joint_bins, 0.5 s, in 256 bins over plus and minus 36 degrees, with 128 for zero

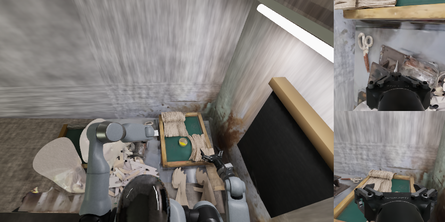R joints -104 58 70 133 42 -33 -22, 425 -346 272, 93 25 -27, 26 -97 0, 102. L joints 127 90 -55 -89 -100 40 3, 581 118 119, 39 22 -90, -89 -15 -42, 2. Camera -69 -49 1231, 65 -3 -76, -2 -100 2

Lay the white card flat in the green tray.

128 128 128 128 128 128 128 255 118 133 126 128 124 131 136 0
